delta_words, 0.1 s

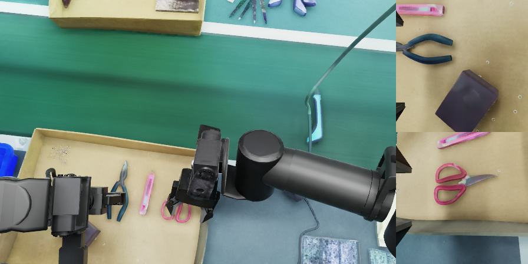R -22 772 88, -21 89 -40, 97 13 -22, 60. L -227 781 125, 0 97 22, -100 -1 2, 89. Camera 860, 0 94 34, 100 0 0

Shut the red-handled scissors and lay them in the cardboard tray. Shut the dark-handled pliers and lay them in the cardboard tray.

R right 57 up 23 near 8 tipaway 1 tipleft 4 open 35 L left 27 up 30 away 8 tipaway 1 open 16
